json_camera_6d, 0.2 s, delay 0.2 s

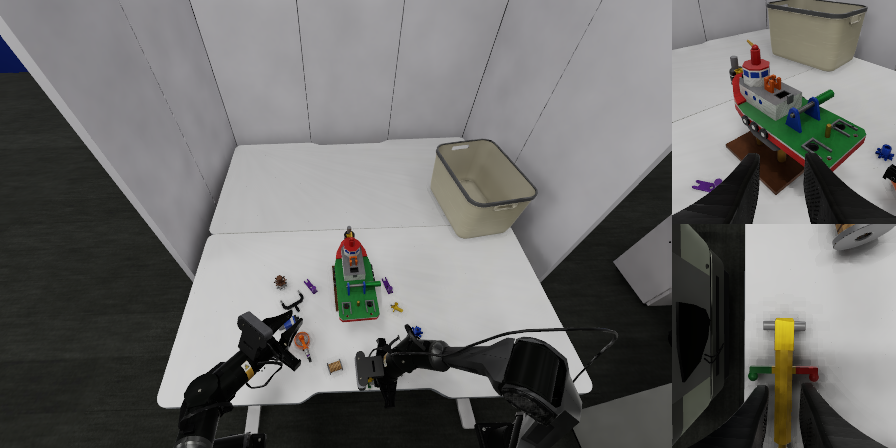R 108 425 827, -24 64 73, -3 -76 65, 20. L -99 222 695, 61 -42 67, 78 47 -41, 26. Camera 929, -3 -65 -76
{"right": {"position": [0.108, 0.425, 0.827], "rotation": [-0.970, -0.131, -0.205, -0.034, -0.760, 0.649], "gripper": 0.020}, "left": {"position": [-0.099, 0.222, 0.695], "rotation": [0.142, -0.776, -0.615, 0.782, 0.469, -0.410], "gripper": 0.026}}

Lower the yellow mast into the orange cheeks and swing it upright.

{"right": {"position": [0.109, 0.429, 0.833], "rotation": [-0.970, -0.131, -0.204, -0.032, -0.765, 0.644], "gripper": 0.019}, "left": {"position": [-0.099, 0.222, 0.695], "rotation": [0.141, -0.776, -0.614, 0.783, 0.467, -0.410], "gripper": 0.027}}
